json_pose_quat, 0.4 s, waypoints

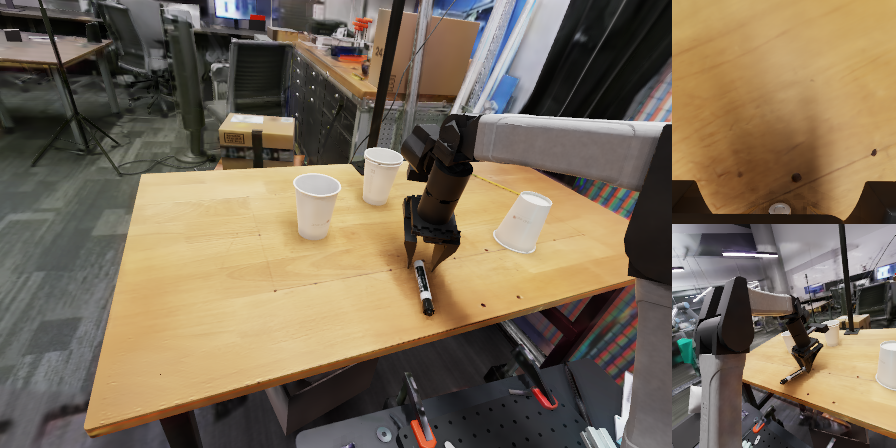R 391 58 16, 20 -11 -97, -41 -91 1, 40. Camera 27 395 393, 76 -33 -56, -32 -94 11
{"arm": {"position": [0.391, 0.058, 0.016], "rotation": [0.031, 0.972, -0.206, 0.111], "gripper": 0.040}}

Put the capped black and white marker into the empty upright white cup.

{"arm": {"gripper": 0.025}}
